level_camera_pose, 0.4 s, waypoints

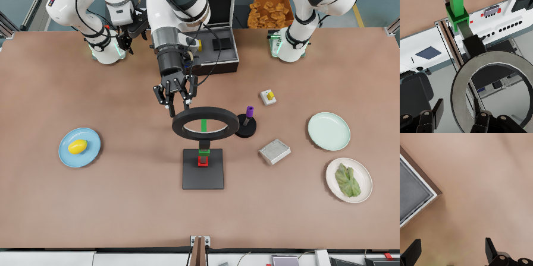R -273 667 626, 1 100 -3, -55 -2 -83, 89. L -65 512 241, 17 30 -94, 91 -42 3, 46. Camera 943, -1 94 33, 100 1 0
R432667406501600497445498417089 L484628310517530406591458503046

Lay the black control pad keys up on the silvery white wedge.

R459679423500600500470500405089
